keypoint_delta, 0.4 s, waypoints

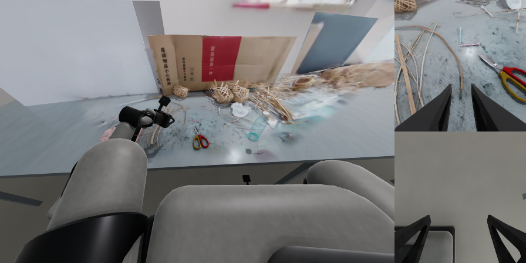R 329 876 266, -1 82 57, 100 0 1, 89. L -148 403 479, 43 64 64, 83 0 -56, 30. Base. Camera 529, 0 72 69, 100 0 0

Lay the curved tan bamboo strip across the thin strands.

R500500500 L500500499506498496499499502 B500500500
